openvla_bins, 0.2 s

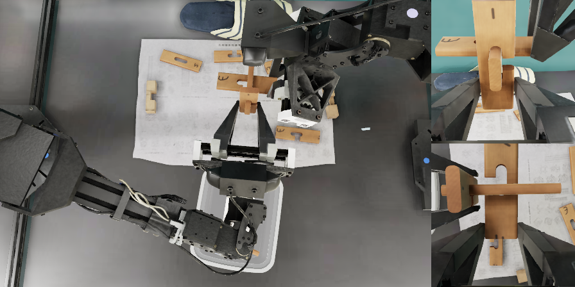R 88 -92 577, -38 15 91, 12 -97 21, 27. L 51 -52 602, 10 -97 24, 99 8 -8, 27. Camera 790, -2 -22 -98

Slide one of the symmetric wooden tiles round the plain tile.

128 128 128 128 128 128 0 128 124 129 128 121 129 0
